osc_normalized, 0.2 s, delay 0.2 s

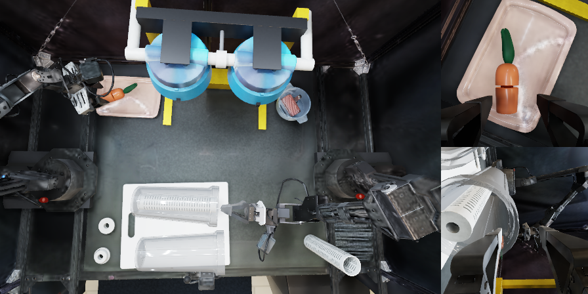R -89 -49 138, 6 100 -6, 2 6 100, 45. L 277 344 83, 16 -38 -91, -92 -38 -1, 53. Camera -7 0 856, 14 -5 -99, -1 -100 5

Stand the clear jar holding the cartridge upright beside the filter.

[0.002, 0.038, -0.002, 0.000, 0.000, 0.000, -0.50, 0.000, 0.000, 0.000, 0.000, 0.000, 0.000, -0.75]
